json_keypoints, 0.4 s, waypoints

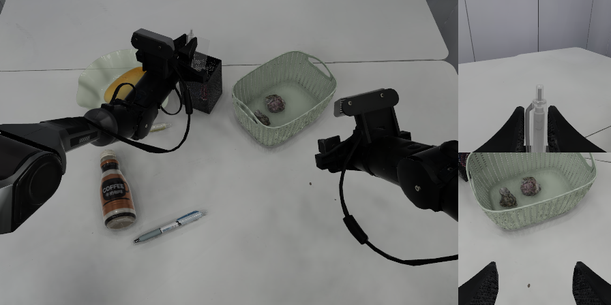R 352 -194 178, 66 20 -73, 29 -96 0, 53. L 591 73 166, 91 -40 -6, -40 -92 0, 15. Camera 22 -14 695, 51 0 -86, 1 -100 0
{"right": {"points": [272.9, -218.7, 265.0, 341.0, -159.3, 178.0, 362.6, -229.5, 178.0]}, "left": {"points": [481.0, 121.4, 173.0, 583.7, 57.3, 165.6, 597.7, 89.4, 165.6]}}

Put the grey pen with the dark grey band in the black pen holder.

{"right": {"points": [273.0, -218.8, 265.0, 340.9, -159.1, 177.9, 362.7, -229.4, 177.8]}, "left": {"points": [478.6, 123.0, 165.3, 581.6, 60.1, 155.8, 594.7, 89.9, 156.1]}}
